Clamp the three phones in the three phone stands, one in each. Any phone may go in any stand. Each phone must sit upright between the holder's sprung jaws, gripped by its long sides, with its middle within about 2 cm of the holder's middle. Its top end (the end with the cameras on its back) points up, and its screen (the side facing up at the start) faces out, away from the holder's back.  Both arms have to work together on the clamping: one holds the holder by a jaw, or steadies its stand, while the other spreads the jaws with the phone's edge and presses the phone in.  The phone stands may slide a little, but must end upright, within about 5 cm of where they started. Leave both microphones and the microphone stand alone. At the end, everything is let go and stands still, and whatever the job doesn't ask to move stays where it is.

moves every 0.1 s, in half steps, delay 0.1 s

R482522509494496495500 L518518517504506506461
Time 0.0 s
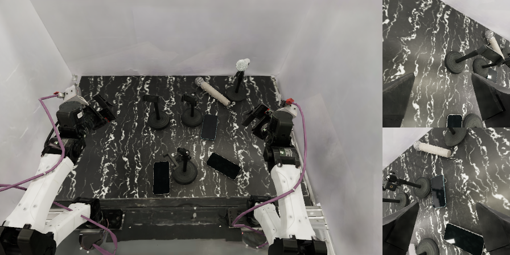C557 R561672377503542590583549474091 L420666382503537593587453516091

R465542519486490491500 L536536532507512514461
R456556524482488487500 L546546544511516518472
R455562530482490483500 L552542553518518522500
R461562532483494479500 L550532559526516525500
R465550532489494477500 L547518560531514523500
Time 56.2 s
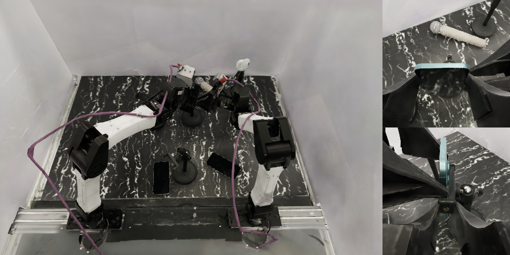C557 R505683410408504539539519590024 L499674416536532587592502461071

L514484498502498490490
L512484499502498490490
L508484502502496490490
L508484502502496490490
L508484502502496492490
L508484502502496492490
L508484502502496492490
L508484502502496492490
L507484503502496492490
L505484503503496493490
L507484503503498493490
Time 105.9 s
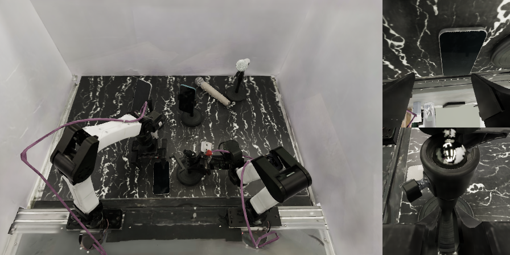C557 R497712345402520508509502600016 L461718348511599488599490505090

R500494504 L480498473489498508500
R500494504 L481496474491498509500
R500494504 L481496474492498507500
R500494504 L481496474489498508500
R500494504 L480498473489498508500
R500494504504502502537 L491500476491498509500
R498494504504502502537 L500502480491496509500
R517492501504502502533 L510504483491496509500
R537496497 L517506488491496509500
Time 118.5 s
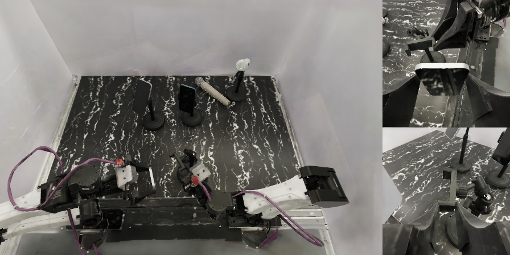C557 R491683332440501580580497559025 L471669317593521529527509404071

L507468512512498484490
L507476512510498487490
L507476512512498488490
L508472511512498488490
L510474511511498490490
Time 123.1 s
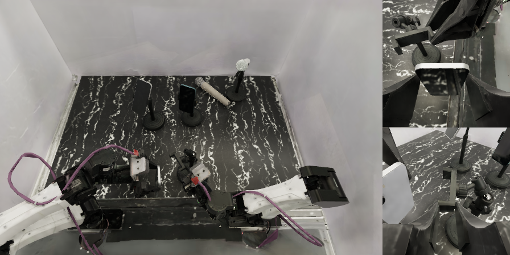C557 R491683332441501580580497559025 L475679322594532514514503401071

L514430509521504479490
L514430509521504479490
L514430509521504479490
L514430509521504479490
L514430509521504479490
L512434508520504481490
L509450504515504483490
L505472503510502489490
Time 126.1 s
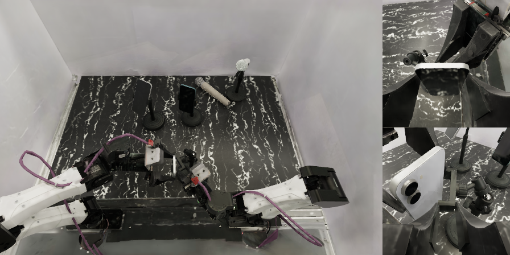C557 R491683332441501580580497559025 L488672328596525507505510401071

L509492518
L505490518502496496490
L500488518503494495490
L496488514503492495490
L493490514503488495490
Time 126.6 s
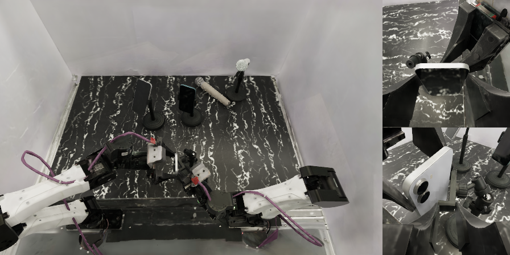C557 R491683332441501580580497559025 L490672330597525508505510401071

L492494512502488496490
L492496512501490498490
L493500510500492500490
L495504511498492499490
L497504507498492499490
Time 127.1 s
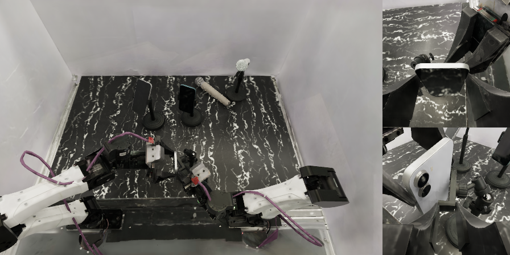C557 R491683332441501580580497559025 L489670331597523510508512401071

L497504507498494499490
L496504509498494499490
L494504508498492499490
L495504506498494499490
L495504506498494499490
L494504508498494499490
L496504505
L496504505
L496504505
R491498491500492500490 L496490514505494494490
R480498482499486502490 L498474519510492487490
R482502481500486500490 L493470534516486485490
R482506481499486497490 L490468550519480487490
R483512479501484494490 L478464576526468488490
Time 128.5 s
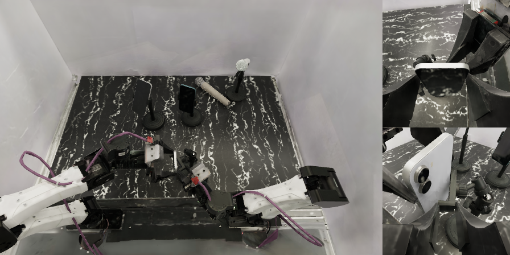C557 R491683332441501581581497559025 L489669332597521512509513401071

R481520474500482491490 L471462595532460488490
R486528474500482487490 L454452626540448490490
R488534474501482483490 L434444661549434490490
R492540474502484481490 L419436683553424490490
R496544476501484478490 L408430697559414492490
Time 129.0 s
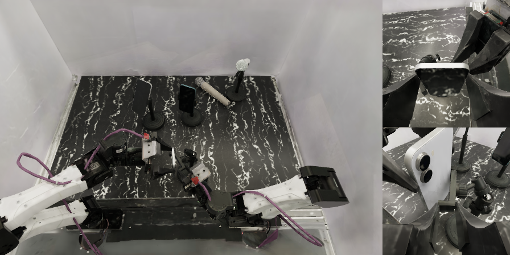C557 R491683332441501581581497559025 L487668335597519514511513402071

R496544476501484478490 L420434670556422493490
R496544476501484478490 L430438649555426495490
R494542475501484478490 L430438646555422495490
R494542475501484478490 L430440646556420493490
R494542475501484478490 L428440645554414492490
R494542475501484478490 L427440642553410491490
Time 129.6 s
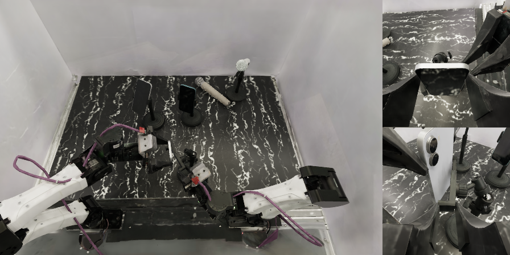C557 R491683332441501581581497559025 L485667339597517518516514402071

R494542475501484478490 L426442640549398490490
R494542475501484478490 L422444638545390488490
R494542475501484478490 L419450635542382486490
R494542475501484478490 L415454630537374487490
R492542474500484480490 L413458625533366487490
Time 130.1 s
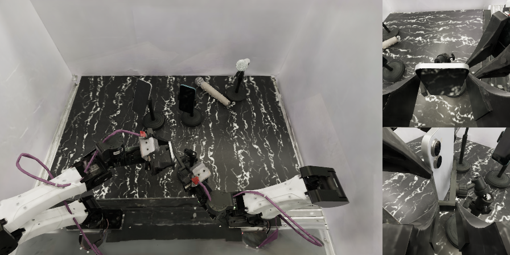C557 R491683332441501581581497559025 L486667340595515527524517404071

R490540473500482480490 L410464621531360486490
R484538468500478482490 L413462616529362485490
R479534464500474485490 L416460609526366481490
R478530463500476487490 L431464591524380482490
R477524465499476488490 L446470574519394482490
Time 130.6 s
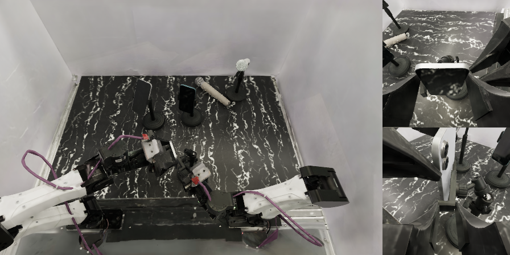C557 R491683332441501581581497559025 L487667340591514539536518408071

R477520469500478491490 L464476554513412482490
R476514471501480494490 L483480532509430480490
R483510479500484496490 L491488520504448482490
R488504488499490497490 L486492525502464486490
R494502495501496498490 L490502513496484489490
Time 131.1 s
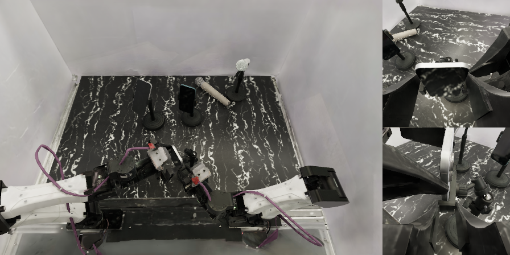C557 R492683332441501581581497559025 L490668338584512554551518416071

R499498502500500500490 L496514498493498492490
L496514498492498494490
L496514500494498495490
L495514502494496495490
L495514502494496495490
L495514502494496495490
L495514502494496495490
L495514502494496495490
L496514503494496495490
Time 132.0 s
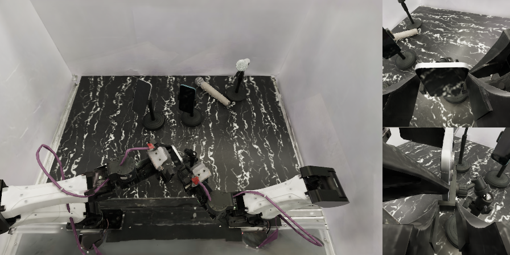C557 R492683332441501581581497559025 L490668338583511555553517417071

L497512501493496497490
L499512502494498499490
L499512502
L500512500
L500512500
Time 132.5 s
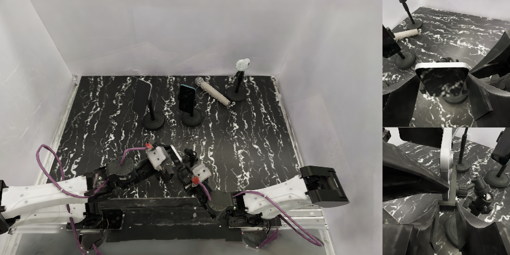C557 R492683332441501581581496559025 L490668338583509555554515417071

L500512500
L500512500
L500512500
L500512500
L500512500
L500512500
R498500499500500500514 L500502500500500500490
R500498500500500500509 L500494500
R512498484500500500508 L500494500
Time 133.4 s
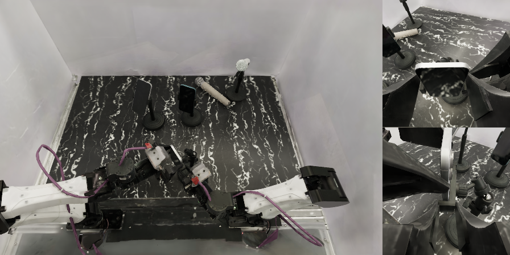C557 R492683332441502580580495559029 L489668338583509556554514417071

R525492470 L500494500
R536484461499504511506 L500494500502500501521
R542484462499508513507 L500494500502500501521
R539490478499512511517 L499494502504500502519
R537496495499516506513 L497498501505500504500
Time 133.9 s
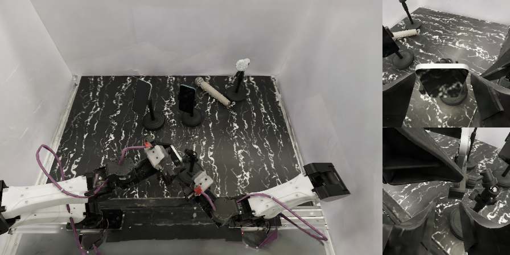C557 R493683324435502576576493565041 L490667338583508556555511417089

R535498505499518506509 L480500491506500507500
R531496505498516508500 L464500479507500510500
R527494504498514508500 L439500465507500510500
R524494505498512508500 L424508455505500513500
R523494507498512508500 L437524469504498520500
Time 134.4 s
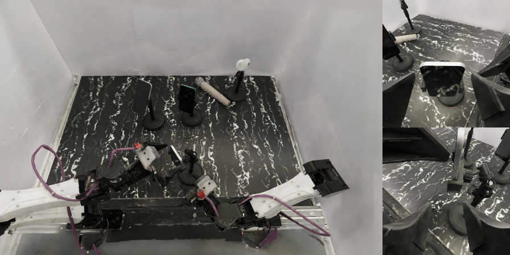C557 R495683322437502578577493563051 L486662334584501554554508416090

R521494508498512508500 L445530476502494523500
R520496509498512508500 L453532482503494528500
R518496508497510507500 L451530482502494529500
R518496508497510505500 L457520489504494524500
R516496508498510508500 L470506499505492518500
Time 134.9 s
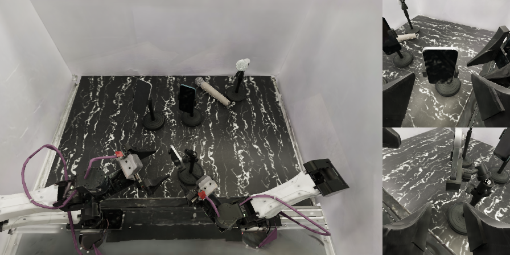C557 R496683323437502578578493563051 L477661327585501553553507416090

R514492507498510510500 L480494506507494514500
R513492506498510510500 L484482506507494510500
R514492507498510510500 L487474505508496506500
R514492507498510510500 L487474505508496506500
R514492507498510510500 L489478506508496506500
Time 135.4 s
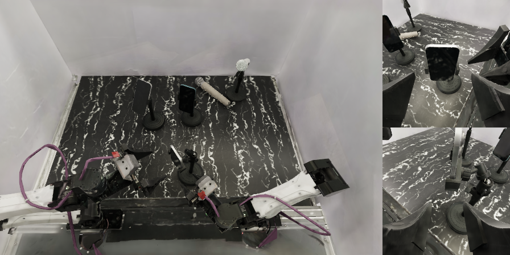C557 R496684323437502578578492562051 L475659327584501554554507416090

R514492507498510510500 L489476506508496506500
R514492507498510510500 L489476504508496506500
R513492506498510510500 L489480506508496506500
R509492504498506508500 L489486504507496508500
R505492503497504505500 L489492504507498508500
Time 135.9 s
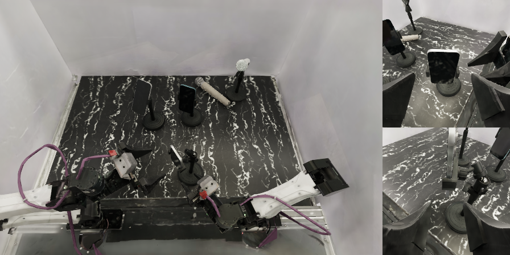C557 R498683323440501580580494560051 L475657327584499555555506417090

R504496502 L489492504507498508500
R502496501 L489492504509498509500
L489492504509496509500
L489492504509496509500
L489492504509496509500
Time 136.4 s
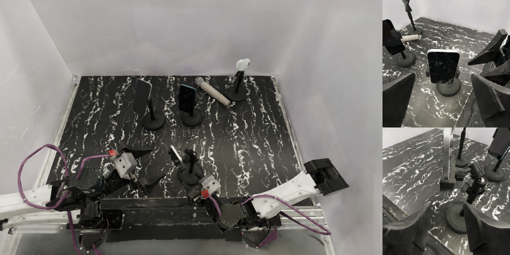C557 R498683323441501581580495559051 L475657327584499555555506417090

L489492504509498509500
L491492505509498509500
L491492505509498509500
L489492504509498509500
R498496499 L489492504509498509500
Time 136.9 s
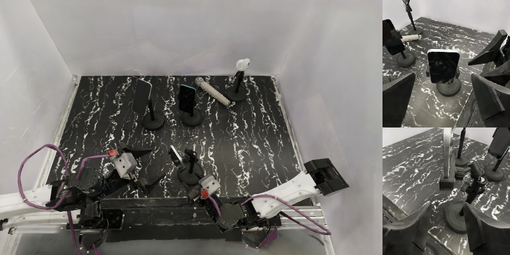C557 R498683323441501581580495559051 L475657327584499555555506417090

R498496499 L489492504509498509500
R498496499 L489492504509498509500
R498496499 L489492504509498509500
R498496499 L489492504509498509500
R498496499 L491492505507498508500
R498496499 L492496503507498508500
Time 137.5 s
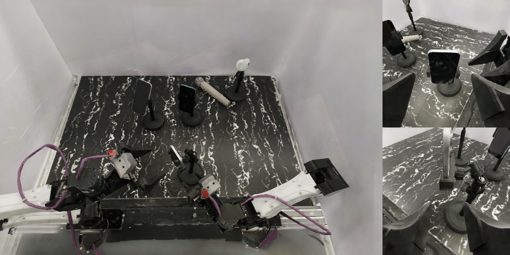C557 R498683323441501581581495559051 L475656327584499555555507417090

R498496499 L495502502505498509500
R498496499 L496508503503498508500
R498496499 L496506503501498507500
R498496499 L496506503502498505500
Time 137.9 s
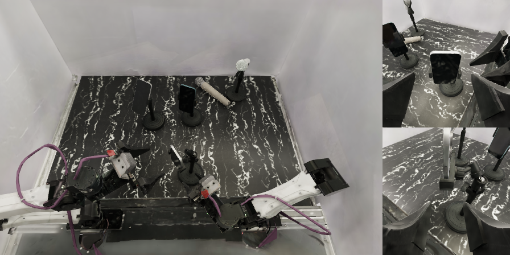C557 R498683323441501581581495559051 L474655327583499555555509417090

done
